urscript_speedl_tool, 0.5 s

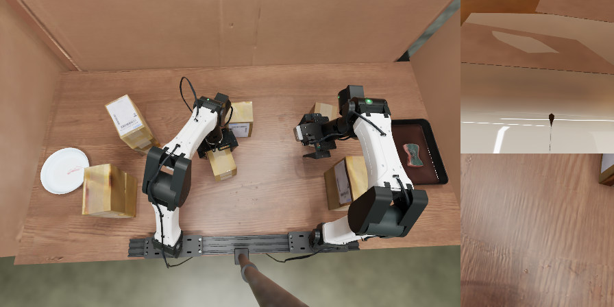R 230 722 288, -52 85 5, -19 -18 96, 93. L -52 828 284, 9 97 -21, 94 -1 34, 94. Camera 908, -1 95 32, 100 1 0

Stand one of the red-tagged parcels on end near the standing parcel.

speedl(in_tool([0.000, 0.000, 0.000, 0.00, 0.00, 0.00]), a=5) # right
rq_move(1) # right
speedl(in_tool([0.000, 0.000, 0.001, 0.01, 0.00, 0.00]), a=5) # left
rq_move(0) # left
